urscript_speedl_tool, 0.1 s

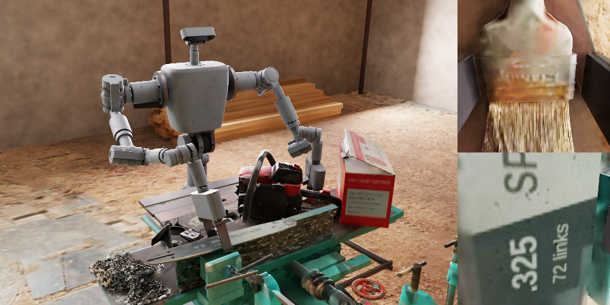R -27 763 1250, 30 92 -26, 43 -37 -82, 88. L 368 879 1811, -2 100 6, -13 -6 99, 65. Camera 891, 0 34 94, 100 0 0

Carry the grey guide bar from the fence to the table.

speedl(in_tool([0.002, -0.008, 0.007, 0.00, 0.02, 0.02]), a=5) # right
rq_move(1) # right
speedl(in_tool([0.000, 0.000, 0.000, 0.00, 0.00, 0.00]), a=5) # left
rq_move(63) # left
